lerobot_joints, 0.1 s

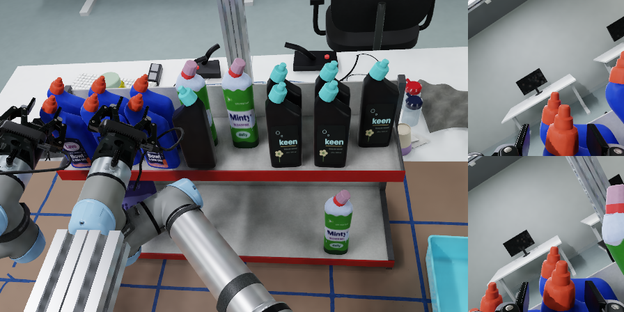R joints 131 -46 49 -182 -130 31, 708 182 559, 100 0 -1, 0 -86 -51, 54. L joints -71 -96 -104 19 72 31, 708 386 561, 100 0 -1, 0 -85 -52, 54. Camera 13 -198 1196, 65 17 -74, 11 -99 -13
{"right_j1.pos": 131.3, "right_j2.pos": -46.1, "right_j3.pos": 48.7, "right_j4.pos": -182.2, "right_j5.pos": -130.0, "right_j6.pos": 30.6, "right_grip.pos": 62, "left_j1.pos": -71.0, "left_j2.pos": -96.1, "left_j3.pos": -103.6, "left_j4.pos": 18.6, "left_j5.pos": 72.1, "left_j6.pos": 31.2, "left_grip.pos": 62}

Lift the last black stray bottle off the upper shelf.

{"right_j1.pos": 132.4, "right_j2.pos": -56.6, "right_j3.pos": 65.4, "right_j4.pos": -188.5, "right_j5.pos": -131.4, "right_j6.pos": 14.5, "right_grip.pos": 62, "left_j1.pos": -67.7, "left_j2.pos": -87.5, "left_j3.pos": -112.9, "left_j4.pos": 19.7, "left_j5.pos": 68.7, "left_j6.pos": 31.0, "left_grip.pos": 82}
